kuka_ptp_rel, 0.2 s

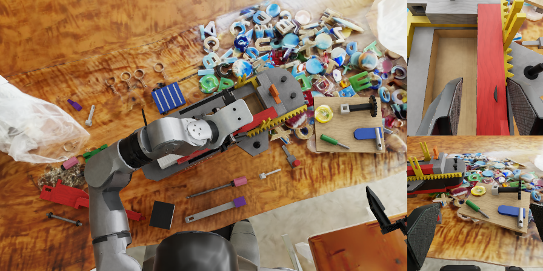R joints 22 -57 -79 -7 44 51 74, 194 -352 165, 89 37 -25, 37 -93 -3, 82. L joints -95 32 -47 7 -94 73 13, 317 -76 95, 34 -62 -71, -88 -47 -1, 38. Camera 117 -2 846, 23 1 -97, 4 -100 0

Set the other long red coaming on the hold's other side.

L: PTP_REL {A1 0.33, A2 4.76, A3 2.73, A4 -3.69, A5 -4.55, A6 1.31, A7 2.76}
L: GRIP(38.8)
